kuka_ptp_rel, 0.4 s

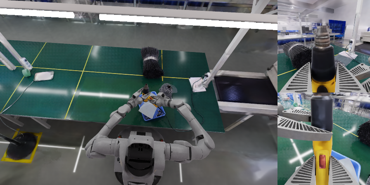R joints -56 -54 -20 -120 42 -47 26, 552 -62 165, 47 67 -58, 82 -58 -1, 38. L joints 73 29 21 -129 -28 35 2, 588 -20 239, 80 -56 -21, -57 -82 -1, 71. Camera -175 7 1374, 55 3 -84, 8 -100 1

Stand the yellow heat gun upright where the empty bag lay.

R: PTP_REL {A1 0.40, A2 -0.30, A3 -0.10, A4 0.12, A5 0.09, A6 0.13, A7 0.57}
R: GRIP(69.2)
L: PTP_REL {A1 0.07, A2 0.03, A3 0.06, A4 -0.03, A5 -0.17, A6 0.16, A7 -0.07}
L: GRIP(41.6)
